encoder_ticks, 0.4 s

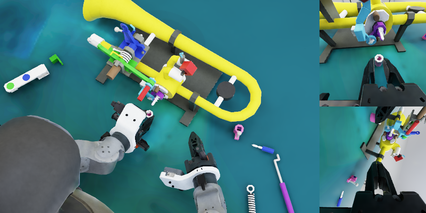R joints -34 -77 80 -21 -38 26 -26, 280 -140 70, 80 51 -31, 9 41 91, 0. L joints -23 15 -50 -9 -40 25 51, 300 -19 29, 86 -19 -47, -21 -98 1, 17. Camera 6 -175 949, 33 14 -93, 40 -92 0
1666,1177,2961,1813,1614,2348,1751,0,1784,2213,1479,1950,1596,2335,2625,17

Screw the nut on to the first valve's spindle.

1666,1177,2961,1813,1614,2348,1751,0,1744,2215,1532,1806,1499,2488,2727,0
